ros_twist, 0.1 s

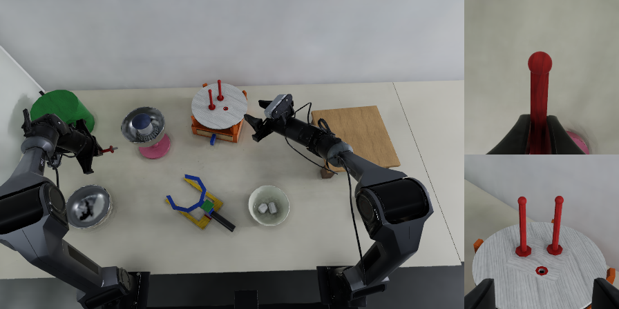R 463 -77 204, 66 69 -28, 73 -69 2, 59. L 387 418 114, 22 -6 -97, 95 24 20, 8. Camera -1 -2 857, 44 0 -90, -2 -100 -1

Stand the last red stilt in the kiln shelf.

right_twist: {linear: {x: -0.051, y: -0.096, z: 0.036}, angular: {x: -0.09, y: 0.10, z: 0.07}}
right_gripper: {position: 0.059}
left_twist: {linear: {x: 0.028, y: -0.144, z: 0.148}, angular: {x: 0.52, y: -0.67, z: -0.82}}
left_gripper: {position: 0.000}
